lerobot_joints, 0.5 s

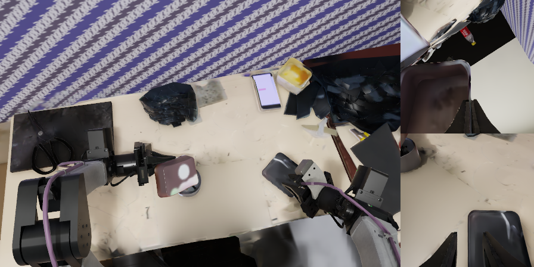R joints -26 73 29 -24 -52 -63, 264 -209 99, 55 61 -57, 75 -66 1, 22. L joints 6 109 46 -3 83 -77, 325 98 109, 16 -98 -10, 80 6 60, 1. Camera 62 27 875, 40 -1 -92, -1 -100 0
{"right_j1.pos": -25.7, "right_j2.pos": 73.1, "right_j3.pos": 29.3, "right_j4.pos": -23.5, "right_j5.pos": -52.2, "right_j6.pos": -62.9, "right_grip.pos": 25, "left_j1.pos": 6.3, "left_j2.pos": 109.3, "left_j3.pos": 46.1, "left_j4.pos": -3.2, "left_j5.pos": 83.2, "left_j6.pos": -77.1, "left_grip.pos": 2}

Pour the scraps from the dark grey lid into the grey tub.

{"right_j1.pos": -25.7, "right_j2.pos": 73.1, "right_j3.pos": 29.3, "right_j4.pos": -23.5, "right_j5.pos": -52.2, "right_j6.pos": -62.9, "right_grip.pos": 26, "left_j1.pos": 6.7, "left_j2.pos": 110.3, "left_j3.pos": 46.1, "left_j4.pos": -3.4, "left_j5.pos": 85.7, "left_j6.pos": -79.0, "left_grip.pos": 0}
